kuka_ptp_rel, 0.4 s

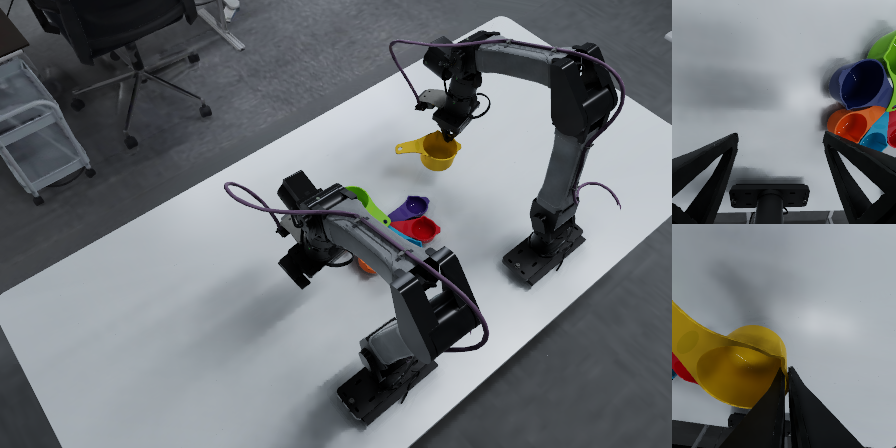R joints -1 100 76 -66 -2 -15, 314 -230 109, 0 2 -100, 24 -97 -2, 3. L joints -2 72 52 -60 0 -7, 230 221 121, 17 -1 -99, 8 -100 3, 89. Camera -193 520 1059, 42 -35 -84, -62 -78 1

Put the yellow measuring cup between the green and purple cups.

R: PTP_REL {A1 6.40, A2 3.33, A3 3.93, A4 -1.08, A5 0.32, A6 -10.00}
R: GRIP(0.4)
L: GRIP(89.3)
